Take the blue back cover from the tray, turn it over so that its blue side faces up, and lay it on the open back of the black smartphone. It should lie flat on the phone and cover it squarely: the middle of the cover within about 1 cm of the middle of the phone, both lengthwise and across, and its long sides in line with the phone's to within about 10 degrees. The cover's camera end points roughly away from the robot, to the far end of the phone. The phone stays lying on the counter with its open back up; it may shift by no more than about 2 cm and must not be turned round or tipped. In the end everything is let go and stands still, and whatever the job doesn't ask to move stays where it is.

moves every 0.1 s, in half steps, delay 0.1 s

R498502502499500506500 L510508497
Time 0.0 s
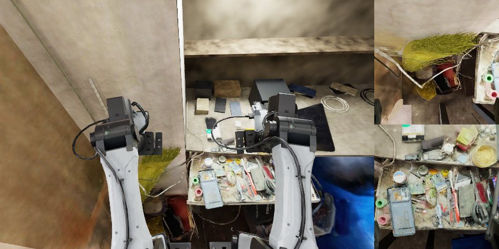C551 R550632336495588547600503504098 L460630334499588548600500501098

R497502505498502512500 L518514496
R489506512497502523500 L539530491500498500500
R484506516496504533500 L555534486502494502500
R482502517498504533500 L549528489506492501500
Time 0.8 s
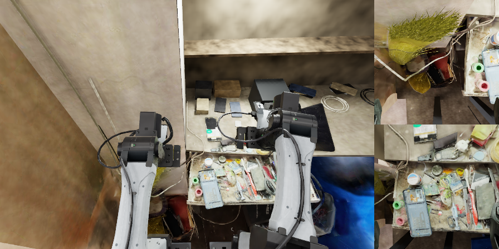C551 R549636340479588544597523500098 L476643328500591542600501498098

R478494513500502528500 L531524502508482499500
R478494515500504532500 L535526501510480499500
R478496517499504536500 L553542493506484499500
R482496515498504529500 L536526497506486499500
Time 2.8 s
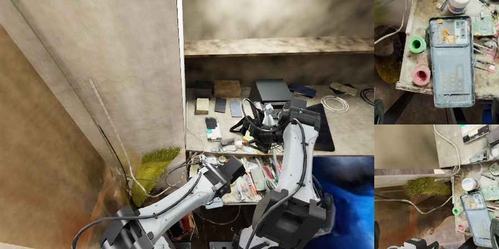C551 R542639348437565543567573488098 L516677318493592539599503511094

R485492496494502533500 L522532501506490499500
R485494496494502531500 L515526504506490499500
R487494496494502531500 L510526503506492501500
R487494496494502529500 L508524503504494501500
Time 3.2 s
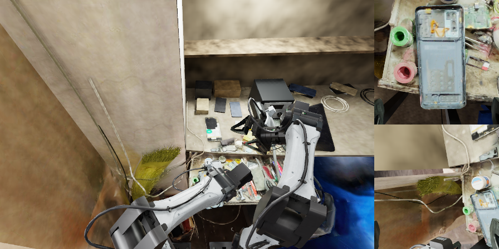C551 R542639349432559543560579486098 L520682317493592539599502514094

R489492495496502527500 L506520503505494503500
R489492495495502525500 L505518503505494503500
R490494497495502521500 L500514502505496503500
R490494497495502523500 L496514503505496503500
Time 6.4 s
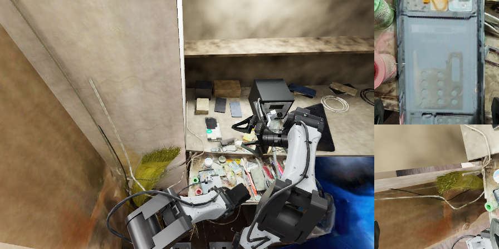C551 R540637348423547543544588482098 L521703314493589545599500516094

L513508508505500493500
L511508509505500493500
L511508507503500495500
L511506507503500495474
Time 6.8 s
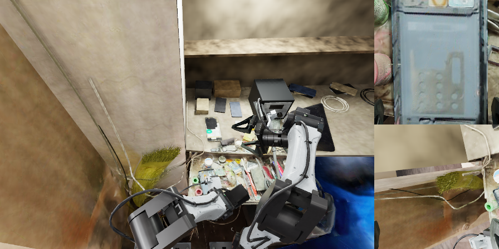C551 R540637348423547543544588482098 L521705315493589545599499516094

L509504507503500495474
L509498507503500495486
L509498505503500495491
L509498505503500495492
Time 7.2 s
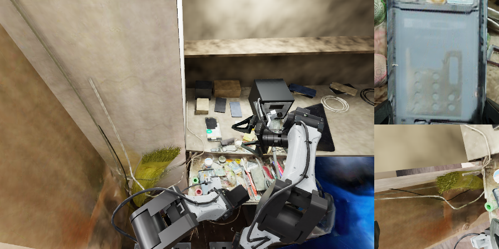C551 R540637348423547543544588482098 L522705315493589546599499516077

L509498505503500495492
L509498505
L506500503
L506500501
hold
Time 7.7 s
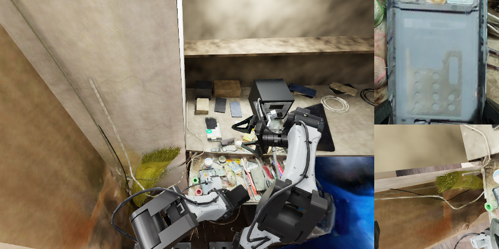C551 R540637348423547543544588482098 L522705315494588547599498516077

hold
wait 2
L506492497
R500500500500500502500 L512484496
R500500500501500506500 L514460498
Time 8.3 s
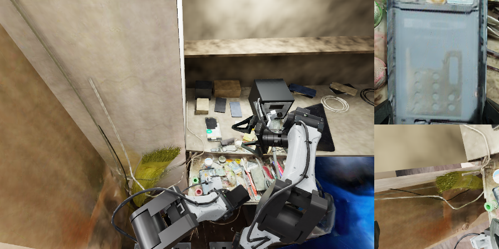C551 R540637348423547543544588482098 L523705315495588547599497516077

R500500500499502508500 L516436500
R498504500498502514500 L514414502499500494490
R496508501497502521500 L506402499499500490490
R494516499496502527500 L496410499497500478490
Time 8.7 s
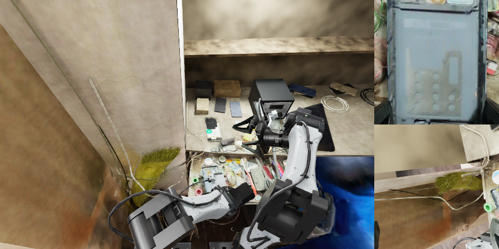C551 R541637348423546544543589482098 L526696316498588548599494516077

R494522501496502529500 L492422499494500469490
R492528503496502531500 L486438504492500459490
R493530505496504531500 L484452504492502455490
R495536505496504531500 L483462506491506453490
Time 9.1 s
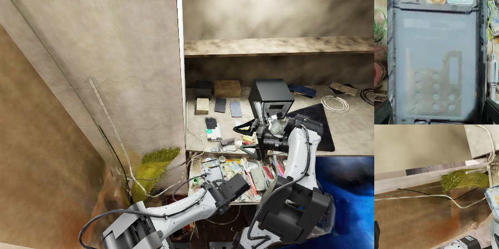C551 R540641348419539544533592479098 L524685317513587547595475520077

R497538505498504531500 L491458511493508447490
R497542506498504531500 L499452518496510442490
R495546505498504531500 L503446520498512442490
R487546506498504531500 L507444519500514439490
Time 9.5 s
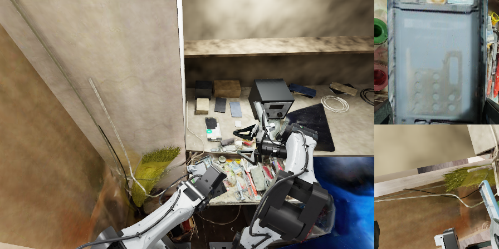C551 R540648347416531545522595476098 L518681320533583544584453525077

R480544505500504530500 L507440519502516439490
R471542506500504530500 L506438517501516437490
R465540507498504531500 L508432517503516437490
R450532507500504526500 L508430517507516436490
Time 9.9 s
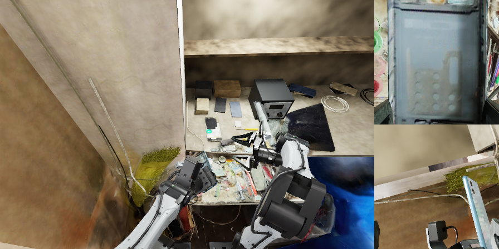C551 R537657347414522546510596473098 L514676325553573543568433530077

R442520506503504522500 L508426515509516434490
R441504508506502517500 L508424515509516436490
R448494517508502515500 L508422515512516440490
R463490523508500513500 L512430511511516450490
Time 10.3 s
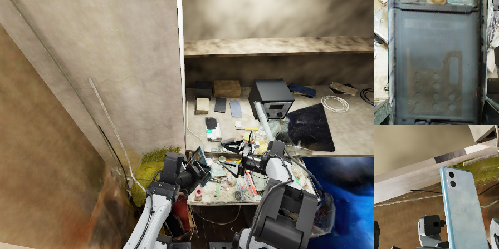C551 R527663345414517548503596471098 L512670328571556543546417531077

R468488519505500509500 L509438507510514454490
R472486514507500505500 L507444507510514456490
R471488506506500503500 L503446508511510460490
R476494503 L505450505511510466490
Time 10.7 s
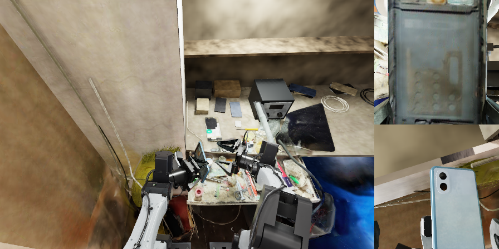C551 R523663347413513548499596472098 L511666330581542542530410532077

R478494505 L505448505511510466490
R480496503 L501450506511508462490
R476498499 L499452506511508460490
R480498499 L501452504511508462490
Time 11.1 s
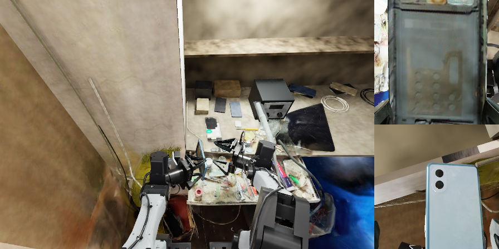C551 R520663348413512548498596472098 L510664332586529543515407534077

R482498499 L501446504513508466490
R488498500 L503448504517508475490
R490498497 L502452500518508485490
R492500497 L502458498517508492490
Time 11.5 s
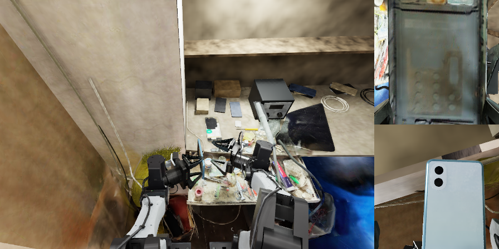C551 R519663348414512549498596473098 L510662333589518543503406534077

R491500495 L501466496515508494490
R491502495 L501474496514506496490
R491502495 L499478496512506498490
R494500497 L499484496510504499490
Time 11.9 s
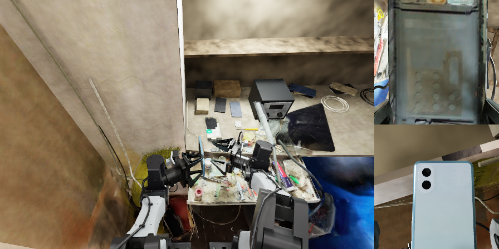C551 R518663348414512549498596473098 L511659333590514542501405530077

L500488498506504499490
L502490498506502501490
L500494500
L500494502
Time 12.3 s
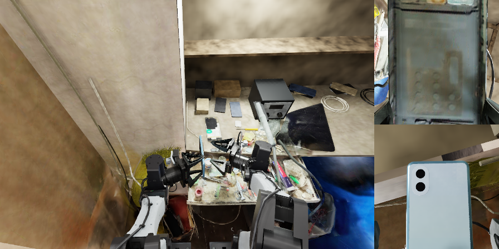C551 R518662348414512549499596474098 L511658332590513541501404528077

hold
hold
hold
R486502500500498500500
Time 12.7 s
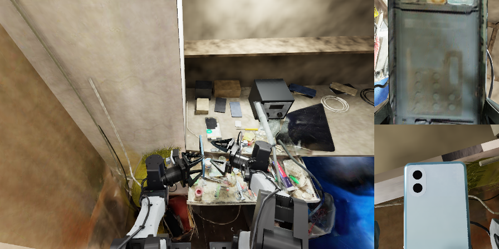C551 R518662348414512549499596474098 L511658332590513541501404527077

R474502502500496500500
R460502504502496500500
R456500506504498501500
R463500507
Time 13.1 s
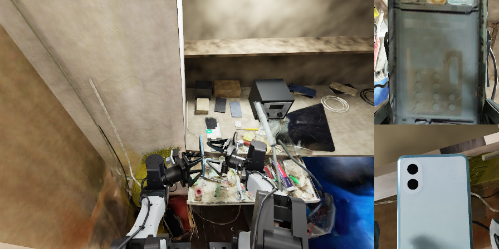C551 R512663347412512545500597474098 L511658332590513540502404528077

R471500510
R484498514
R492500513
R499504510498504500470
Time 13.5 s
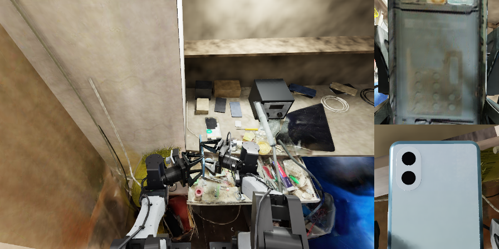C551 R507662347412511546499597476098 L510658332590513541502404528077

R501508508498504500470
R501508506498502500484
R501506506498502500491 L500506498
R501506506498500500491 L500506498
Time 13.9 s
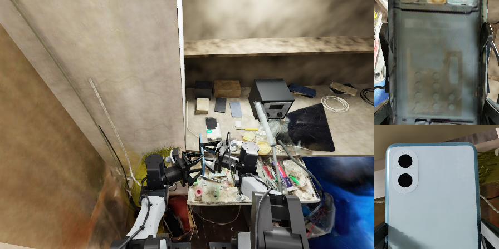C551 R507662348412511546499597476077 L510657332590513541502404526077

R501506504498500500491 L500506498
R501504504 L500504498496500499522
R503502504 L500502498498502498522
L500502498498502498515
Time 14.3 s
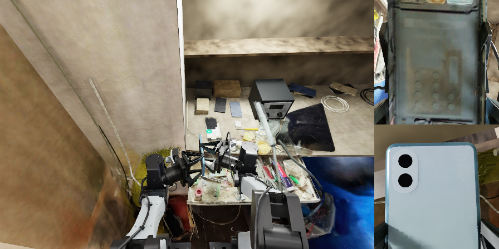C551 R507663348412511547499597475077 L510657333590513541502404527097

hold
R502496502
R502496502
R503496506501500496490 L493500495
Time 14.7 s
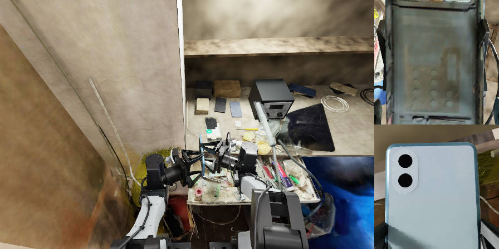C551 R507663348412511546499597475077 L510657332590513541501404528097

R504496512503500494490 L485500494
R509500535507498477490 L472498488
R514504555511496464490 L463498483
R516512574513494452490 L460496477
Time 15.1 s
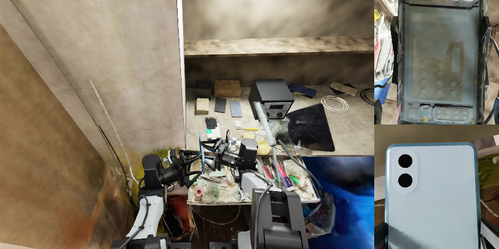C551 R508661354413516546506598479077 L506657332590513542500404528097

R516530574511494446490 L460496475
R510542541500494460490 L477494481502506500500
R507544537500494458490 L483494480502506500500
R508540545502492455490 L489496479500506500500
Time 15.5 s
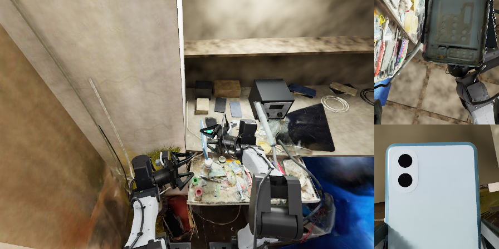C551 R511662365417532546528595485077 L501657330590513542500404528097

R505526540503494463490 L490494485
R509524547506494459490 L497492490
R511528549504494455490 L501494490
R508522543503494463490 L501494494
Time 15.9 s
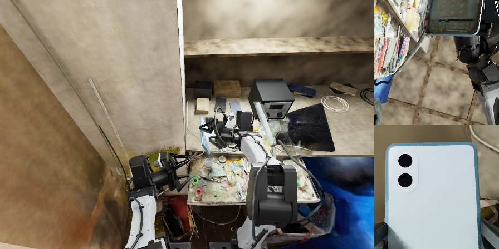C551 R512664375424545546547588490077 L499658329590513542501404529097

R508524545505494461490 L499492496
R509526539503494461490 L500490498
R508522545503494463490 L500492498
R507520539503494465490 L500494498
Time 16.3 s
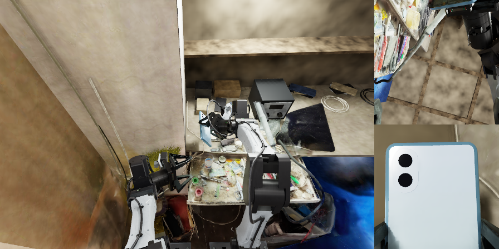C551 R514665385432556547562578496077 L499657329590513541501404528097

R506520529502494469490
R503520524500494472490
R501518520501496476490
R500518516499496480490
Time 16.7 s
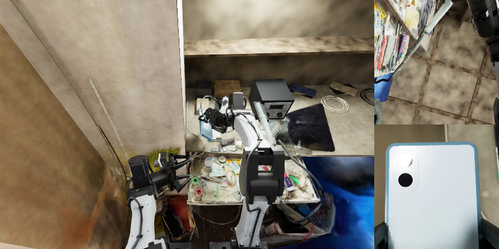C551 R515667391439564547572569499077 L499657328590513541501404528097

R502516512500496484490
R502512514500496482490
R500512512501496480490
R498510514503496479490
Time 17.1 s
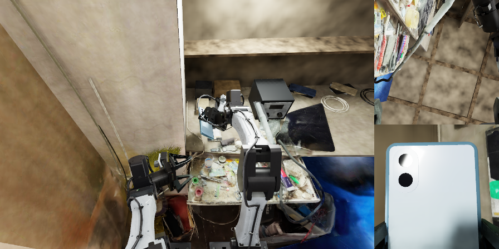C551 R516667394444568548578563501077 L499657328590513541501404528097

R497510508502496484490
R499512504498498488490
R500512500497498492490
R498510498
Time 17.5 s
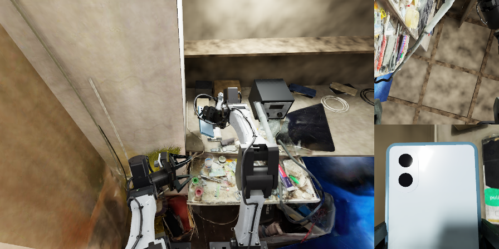C551 R516668395448571548582558502077 L499657328590513541501404528097

R496508499
R494506499
R496506499
R498504498
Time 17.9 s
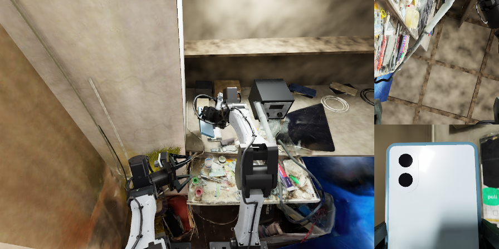C551 R515669395449572547582557503077 L499657328590513541501404528097

hold
hold
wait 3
R508504511501500490490
R517506520501500478490
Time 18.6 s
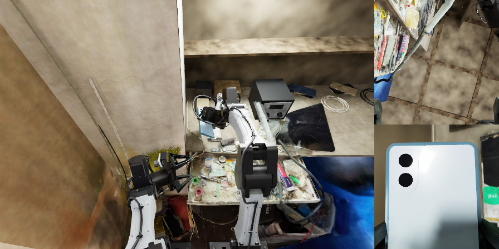C551 R515669395449573547583556503077 L499657328590513541501404528097

R531520536501500464490
R543536545502500453490
R551558545499502448490
R556572543497502446490
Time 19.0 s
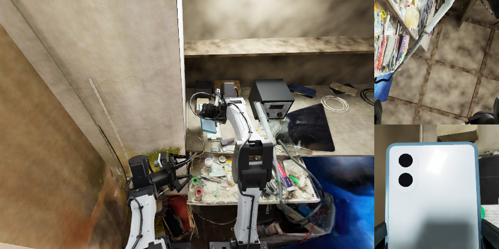C551 R520671403464579549592539505077 L499657328590513541501404528097

R546562528496502458490
R541562523498500456490
R539560521500500454490
R529544520503500461490
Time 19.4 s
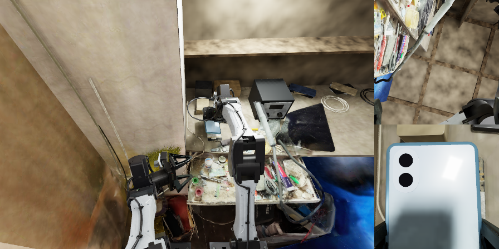C551 R526682407481586547598519505077 L499656328590513541501404528097

R520546513504502467490
R516542510504502473490
R515544506505502475490
R512538502501502482490
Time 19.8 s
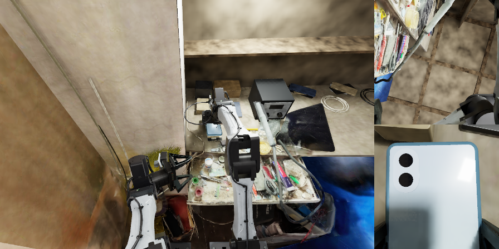C551 R527688409493588548600505506077 L499656328590513541501404528097

R510540501500504488490
R510538503501504494490
R508540499
R506538499
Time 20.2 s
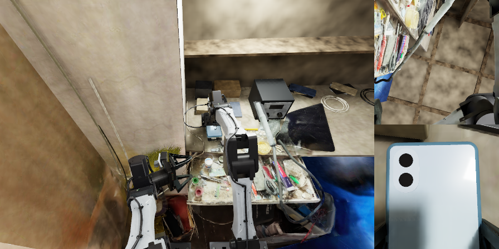C551 R528692409496588548600501506077 L499656328590513541501404528097

R506532499
R506530499
R506530497
R506532497
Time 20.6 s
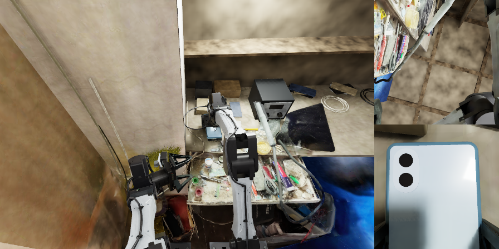C551 R528694409496587549600501506077 L499656328590513541501404528097

R505532495
R505528495
R505524495
R505520495
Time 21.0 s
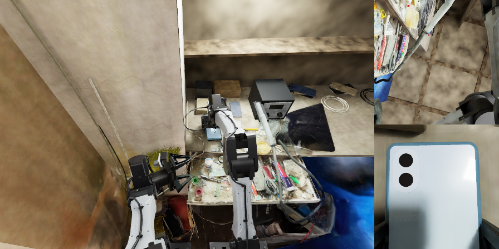C551 R528696410496587549600501506077 L499656328590513541501404528097

R505518495
R505518495
R505520493
R505518495
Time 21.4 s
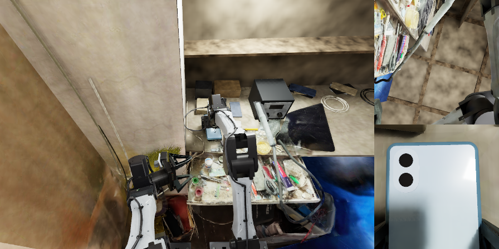C551 R528697409497587549600500506077 L499656328590513541501404528097

R503512495
R502504500
hold
R502504498
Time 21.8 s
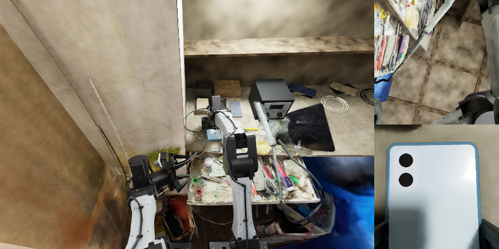C551 R529698409498587549600499505077 L499656328590513541501404528097

hold
R502504498
R500502498
R500504498
R500502498
hold
R502502498
R500502498498500500514
R500502498498500500511
R500502498498500500508
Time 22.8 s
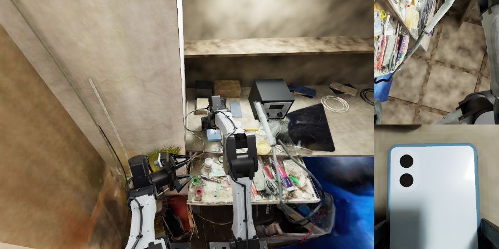C551 R529699409498588548600499505089 L499656328590513541501404528097

hold
R500492500
R500492502
R500480502
R500468500
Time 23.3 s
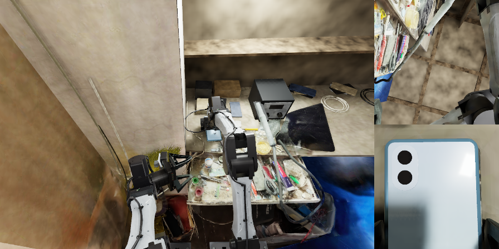C551 R529699409498588547600500505088 L499656328590513541501404528097

R500444498
R500420498
R501400490506500501500
R501386478508500501500
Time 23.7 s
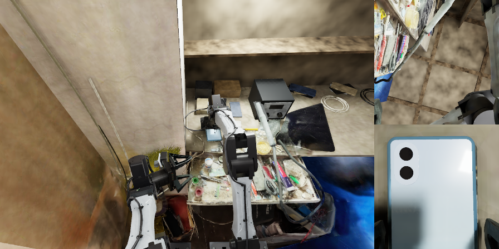C551 R529696407498590544600499505088 L499656328590513541501404528097

R502386471508500501500
R500388474512500500500
R500416484510500501500
R498446488508500501500
